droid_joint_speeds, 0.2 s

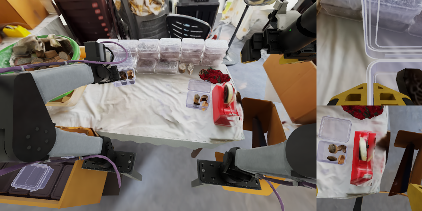R joints -14 78 97 -84 -5 -12, 275 -279 304, 43 -1 -90, 0 -100 1, 93. L joints 6 75 44 -12 -8 -7, 360 292 141, 70 21 -68, 29 -96 -1, 2. Camera -87 -14 550, 57 11 -82, 11 -99 -6

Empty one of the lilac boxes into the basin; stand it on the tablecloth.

[0.00, 0.00, 0.00, 0.00, 0.00, 0.00, 0.00, 0.38, -0.07, 0.73, -0.77, 0.27, 0.46, 1.00]
